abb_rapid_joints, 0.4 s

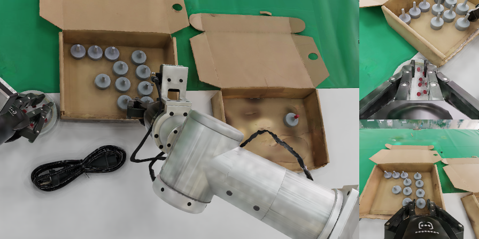R joints 40 -8 -150 59 -12 -63 158, 438 20 23, 50 -3 -86, -7 -100 -1, 39. L joints -31 -38 117 -46 -111 44 9, 437 233 32, 49 -51 -71, -72 -70 0, 17. Camera 141 210 865, 28 -28 -92, -11 -96 26
T_ROB_R: MoveAbsJ [40.2,-7.6,-150.4,58.9,-12.0,-63.3,158.1], vmax, fine, tool0;
T_ROB_R: g_MoveTo 39.2;
T_ROB_L: MoveAbsJ [-30.9,-38.1,117.3,-45.8,-111.1,43.8,8.6], vmax, fine, tool0;
T_ROB_L: g_MoveTo 16.9;

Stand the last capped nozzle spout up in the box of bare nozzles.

T_ROB_R: MoveAbsJ [40.3,-7.0,-150.2,61.5,-11.3,-65.8,157.2], vmax, fine, tool0;
T_ROB_R: g_MoveTo 39.1;
T_ROB_L: MoveAbsJ [-30.7,-38.8,117.4,-46.9,-110.8,43.9,7.7], vmax, fine, tool0;
T_ROB_L: g_MoveTo 17.2;
